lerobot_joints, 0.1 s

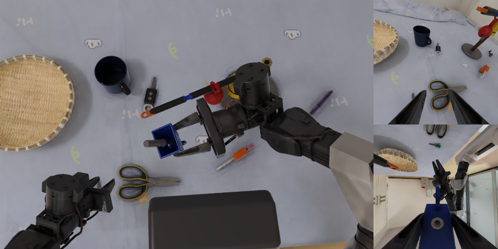R joints 37 107 -83 -5 65 145, 299 43 325, -27 96 -5, -96 -27 0, 44. L joints -22 72 -19 -17 -2 -11, 249 225 141, 52 -34 -79, -24 -94 24, 38. Camera 168 32 1002, 23 -2 -97, -8 -100 0
{"right_j1.pos": 37.5, "right_j2.pos": 106.9, "right_j3.pos": -82.9, "right_j4.pos": -5.1, "right_j5.pos": 64.7, "right_j6.pos": 145.3, "right_grip.pos": 47, "left_j1.pos": -21.5, "left_j2.pos": 72.0, "left_j3.pos": -18.8, "left_j4.pos": -17.2, "left_j5.pos": -2.3, "left_j6.pos": -10.6, "left_grip.pos": 40}

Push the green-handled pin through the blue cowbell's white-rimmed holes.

{"right_j1.pos": 37.5, "right_j2.pos": 106.9, "right_j3.pos": -82.9, "right_j4.pos": -5.1, "right_j5.pos": 64.7, "right_j6.pos": 145.3, "right_grip.pos": 0, "left_j1.pos": -22.1, "left_j2.pos": 75.5, "left_j3.pos": -18.5, "left_j4.pos": -13.3, "left_j5.pos": 3.0, "left_j6.pos": -14.2, "left_grip.pos": 41}
